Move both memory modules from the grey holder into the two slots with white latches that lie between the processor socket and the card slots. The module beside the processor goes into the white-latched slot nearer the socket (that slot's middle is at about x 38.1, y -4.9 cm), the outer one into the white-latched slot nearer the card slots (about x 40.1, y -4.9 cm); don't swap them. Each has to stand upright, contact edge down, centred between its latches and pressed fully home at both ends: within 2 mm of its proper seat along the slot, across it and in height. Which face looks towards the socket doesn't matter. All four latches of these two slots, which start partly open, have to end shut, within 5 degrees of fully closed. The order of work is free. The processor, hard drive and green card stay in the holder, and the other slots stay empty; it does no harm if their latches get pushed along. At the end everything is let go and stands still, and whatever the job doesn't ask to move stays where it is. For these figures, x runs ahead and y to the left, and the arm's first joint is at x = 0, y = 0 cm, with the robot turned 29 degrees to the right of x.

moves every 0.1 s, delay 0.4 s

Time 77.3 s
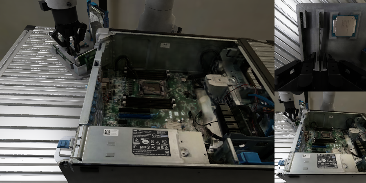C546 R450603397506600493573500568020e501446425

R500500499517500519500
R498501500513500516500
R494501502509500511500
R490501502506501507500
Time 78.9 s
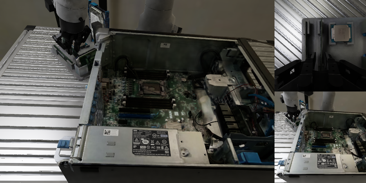C546 R449603397482596520574500567020e504446421

R501499499
R501499499
R501499499
R501499499
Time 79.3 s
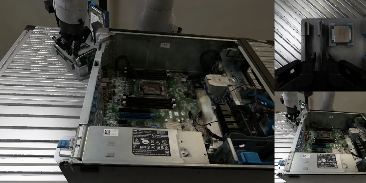C546 R448604398482596521574499568020e503447420

R501499499
R501499499
R501499499
R503499499
R504499498499499500500
R505499498
R505499498
R505499499
R505499499
R504499500
R504499500
R504499500
R504499501
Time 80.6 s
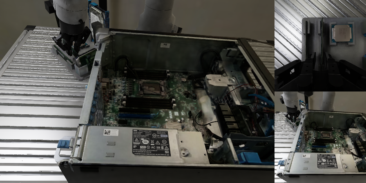C546 R449604397481596521573499568020e503447420

R503499501
R501498500
R500498500
R499498500
hold
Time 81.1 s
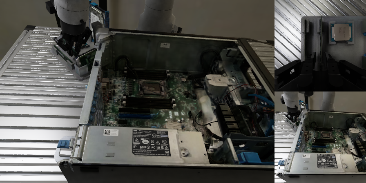C546 R450604397482596521573499568020e503447420

hold
hold
hold
hold
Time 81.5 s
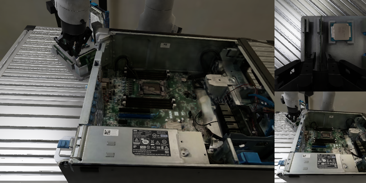C546 R450604397481596520573500568020e503447420

R500500501500500500480
R500500501500500500480
R499500501500500500480
R499500501500500500494
hold
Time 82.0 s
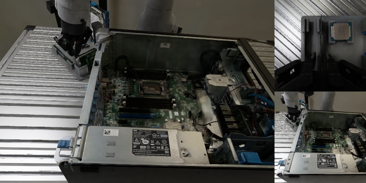C546 R450604397481596520573500568020e503447420

hold
hold
hold
hold
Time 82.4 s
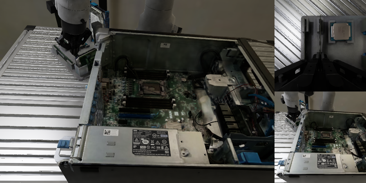C546 R450604397481596520573500568002e503447420

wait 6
R500498500
R500496500
R500493500
R500491500
R501489501
R501487501
R501486500
R502486500
R502484500
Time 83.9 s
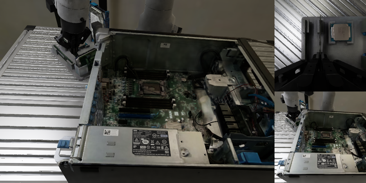C546 R450603397481596519573501568002e504446421

R503482499
R503486499
R504490498
R505495499
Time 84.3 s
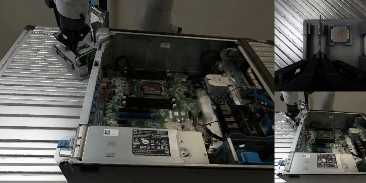C546 R449600397480596520573501569002e506445425

R506499500
R505500500
R505500500
R504500499
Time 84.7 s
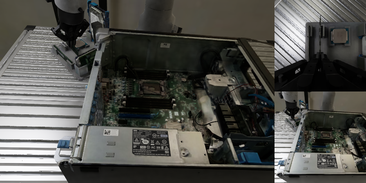C546 R448596397480596519573502569002e509443429

R503499499
R501499499
hold
hold
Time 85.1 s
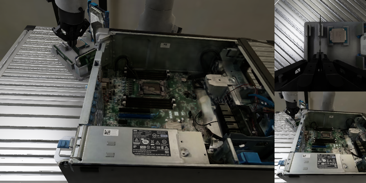C546 R449596397481596519573501568002e509443429

hold
hold
hold
R501489500
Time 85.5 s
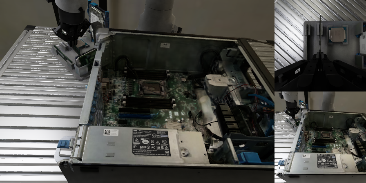C546 R450596397482596520573500568002e510443430

R500477500
R501455498500498500497
R503437496499496500497
R510425492497491498497
R516420488495486497497
R527426481494482495497
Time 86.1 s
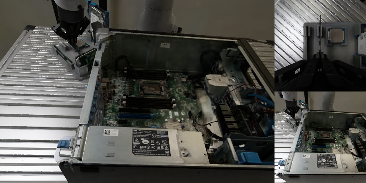C546 R449593398482596521573498568002e512443433

R536433475494481495497
R540452472495483496497
R540467471496485497497
R538478472497486497497
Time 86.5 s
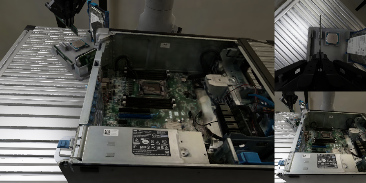C546 R451572396484597520567496575002e525442453

R525489480498491498497
R524493479499491498497
R526496477499491497497
R532496473498489497497
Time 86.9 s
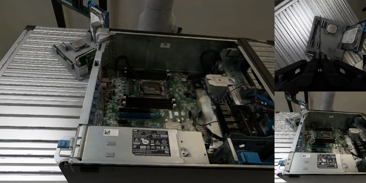C546 R463556388486598512552497586002e534448471

R524496478499492498497e487501503
R525496477498491499497
R528497475498491498497
R533497472498490497497
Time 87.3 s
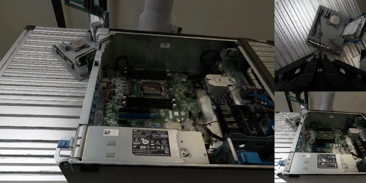C546 R472554382489599509542497591002e533449475

R524497477498492498497
R524497476498492499497
R526497473498491498497
R531498468497490498497
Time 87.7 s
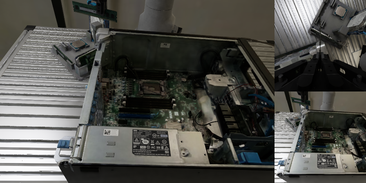C546 R482554375492599506532496595002e529449475

R522498472498492499497
R522500469498492499497
R524502467498491498497
R528504462498490498497
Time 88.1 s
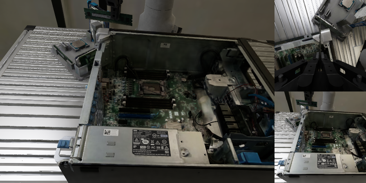C546 R492554370495600505522497597002e526449475

R520505467499492499497
R520511465500494500497
R522517464500495500497
R526521461500495500497
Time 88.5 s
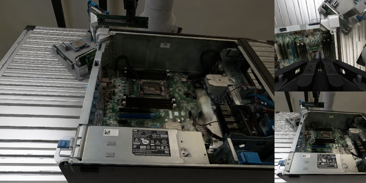C546 R500553365498600502513498599002e523449475

R519519467500496501497
R517525468
R516531468
R519537467
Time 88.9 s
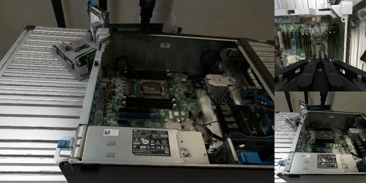C546 R510554358501600499504500600002e520447469

R514531471501503502497
R511537474501503502497
R508542475501503502497
R508549476500503502497
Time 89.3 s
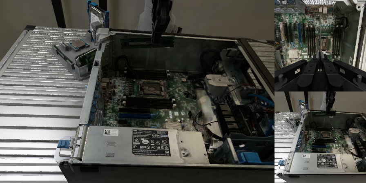C546 R517560352502600499499501600002e520444460

R506541480501503502497
R503543483501503502497
R501542485500503502497
R500540485500503502497
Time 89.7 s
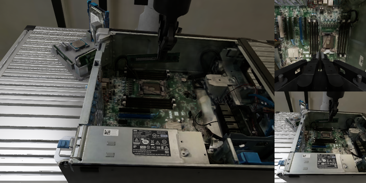C546 R521568349502600499499501600002e521442449

R499538487500502502497
R499534488
R499527488
R498523488
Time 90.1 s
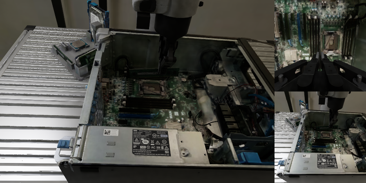C546 R523579347502600500500500600002e523441436

R498520487
R498519487
R497519487
R497520488
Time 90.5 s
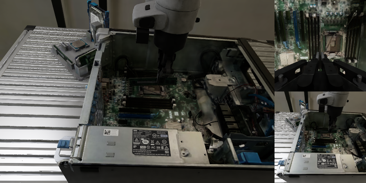C546 R524587347502600501501499600002e524442428

R497520488
R498518488
R498516488
R498514488
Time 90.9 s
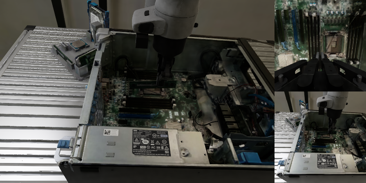C546 R524589347502600501501499600002e525442425

R498512487
R498511487
R498510487
R498510488
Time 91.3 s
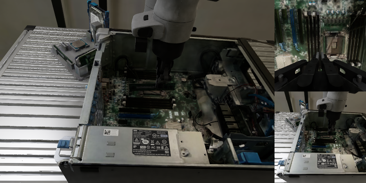C546 R524591347502600501501499600002e526443422

R498511490
R498510495
R498508498
R499504500
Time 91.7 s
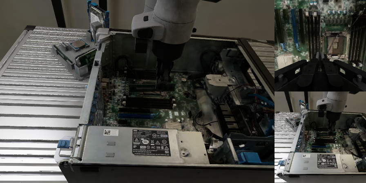C546 R524592346502600500501500600002e526443421

hold
R500497501
R500496502
R500496502
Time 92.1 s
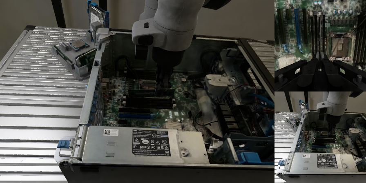C546 R523595343500600500501500600002e527444416

R501496502
R501496502
R501496502
R501496502
R501497502
R501498503
R501499504
R500500504
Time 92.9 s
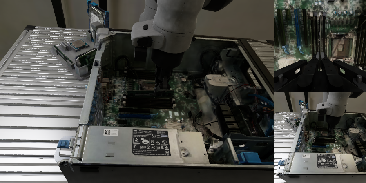C546 R523595343500600501501499600002e527444415

R500500503
hold
hold
hold
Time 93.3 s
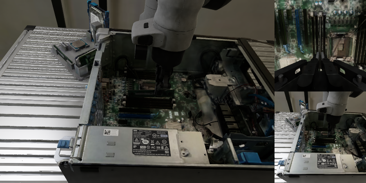C546 R523594343500600500501500600002e527444416

hold
R500503500
R500506500500498500497
R500507500
R500508499
R500509498
R500510497
R500511497
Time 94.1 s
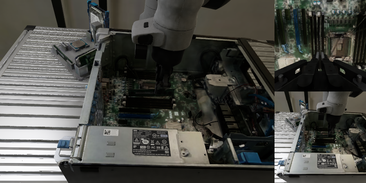C546 R523594344501600500501500600002e527444417

R499512496
R499512496
R499512495
R499512495
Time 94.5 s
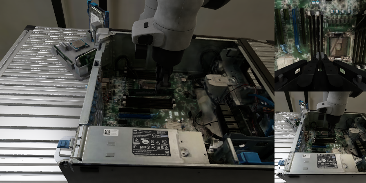C546 R523595344501600500501500600002e527444417

R499512495
R499511495
R499511495
R500510496
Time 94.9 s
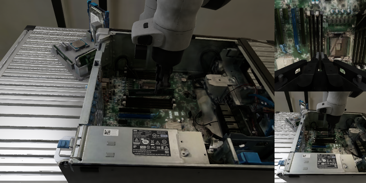C546 R523595345501600500502500600002e527444416

R500508496
R500504496
R500500496
R499498496
R499498498
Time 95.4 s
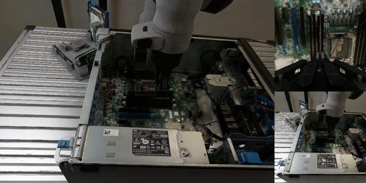C546 R523597344501600500500500600002e528445414

R499498500
R499499501
R499499502
R499499502
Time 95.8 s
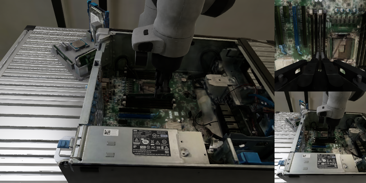C546 R524598343500600500499500600002e528446412

R499499502
R499499502
R499499502
R500499502
R500499502
R501498501
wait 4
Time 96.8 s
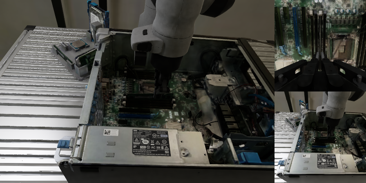C546 R523598343500600500500500600002e528446412

hold
R500499500
R500501500
hold
R500502500
R498502500
R497503501
R495503501
R495503501
R494503501
R495503501
R495503501
R494503501
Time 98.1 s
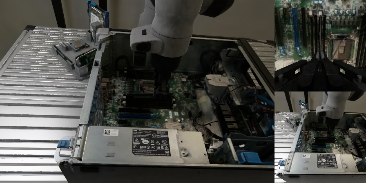C546 R522598343500600500499500600002e528446412

R494503501
R494503501
R494504501
R494506500
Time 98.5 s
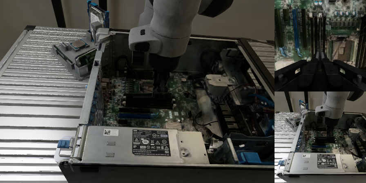C546 R522598343501600500499500600002e528446412

R494507501
R494508500
R494510500
R494511500
R494512500
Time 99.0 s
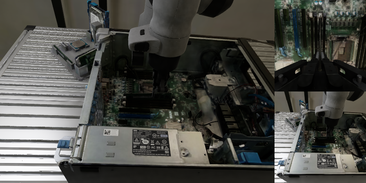C546 R522598343501600500499500600002e528446412

R494514500
R495515500
R496515500
R497516500
